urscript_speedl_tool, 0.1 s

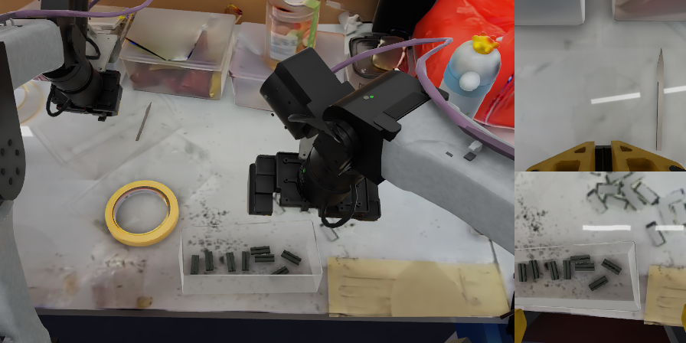R 68 556 343, -13 96 26, 99 12 3, 94. L -239 648 584, 5 92 40, 99 -1 -12, 9. Camera 707, 1 82 58, 100 -2 0

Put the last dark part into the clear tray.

speedl(in_tool([0.035, 0.135, -0.046, -0.16, 0.18, 0.01]), a=5) # right
rq_move(0) # right
speedl(in_tool([-0.011, -0.002, 0.005, 0.00, -0.03, 0.00]), a=5) # left
rq_move(255) # left
